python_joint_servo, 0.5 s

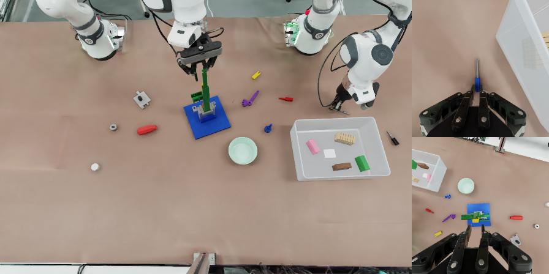R joints 71 8 -15 -109 -8 127 44, 371 2 296, 22 7 -97, 33 -94 1, 27. L joints 2 7 5 -163 -4 171 -50, 354 583 17, 0 0 -100, 89 -46 0, 12. Camera 871 50 1022, -35 -4 -94, 0 100 -4
right.servo_j([1.245, 0.145, -0.263, -1.894, -0.148, 2.222, 0.761])
right.gripper.move(0.027)
left.servo_j([0.029, 0.122, 0.092, -2.837, -0.076, 2.984, -0.868])
left.gripper.move(0.012)

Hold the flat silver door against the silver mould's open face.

right.servo_j([1.201, 0.053, -0.303, -2.002, 0.021, 2.101, 0.777])
right.gripper.move(0.034)
left.servo_j([0.008, 0.019, 0.129, -2.848, -0.014, 2.890, -0.913])
left.gripper.move(0.000)
